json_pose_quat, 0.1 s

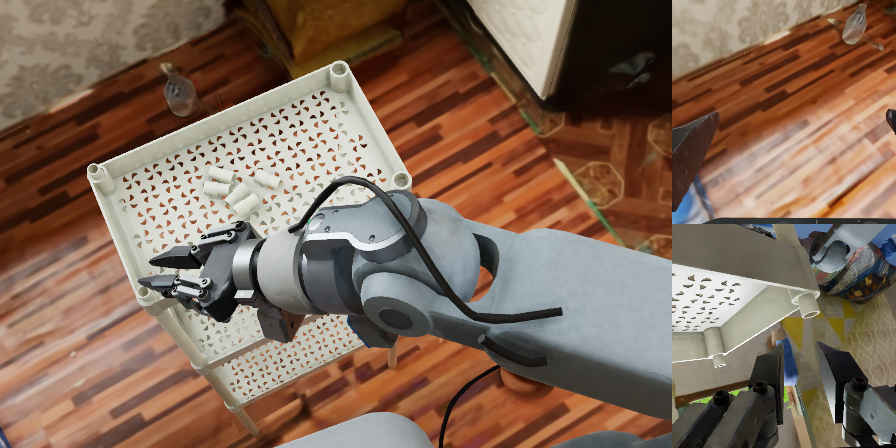R 331 105 860, 44 73 -53, -76 61 22, 23. L 658 450 382, 74 -32 -59, -37 -93 3, 101. Camera -2 -5 1658, 37 -8 -92, -32 -95 -5
{"right": {"position": [0.331, 0.105, 0.860], "rotation": [0.389, -0.327, 0.810, 0.294], "gripper": 0.023}, "left": {"position": [0.658, 0.450, 0.382], "rotation": [0.098, 0.876, -0.163, 0.443], "gripper": 0.101}}

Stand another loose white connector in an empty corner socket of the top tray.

{"right": {"position": [0.339, 0.096, 0.861], "rotation": [0.377, -0.255, 0.832, 0.318], "gripper": 0.024}}
